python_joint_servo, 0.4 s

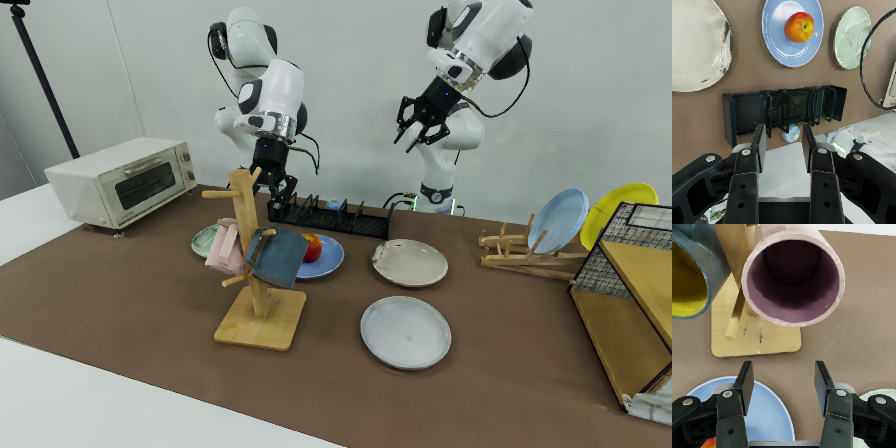R joints 41 18 -8 -104 -32 145 55, 637 -15 192, 56 -2 -83, 3 -100 5, 51. L joints 1 -28 -1 -133 -34 102 8, 408 272 309, 3 -54 -84, 4 -84 54, 34. Camera 1190 318 529, -83 -23 -51, -27 96 0
right.servo_j([0.724, 0.309, -0.136, -1.814, -0.550, 2.524, 0.955])
right.gripper.move(0.051)
left.servo_j([0.021, -0.497, -0.020, -2.315, -0.594, 1.775, 0.145])
left.gripper.move(0.034)

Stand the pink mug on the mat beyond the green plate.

right.servo_j([0.779, 0.243, -0.285, -1.924, -0.999, 2.733, 1.305])
right.gripper.move(0.037)
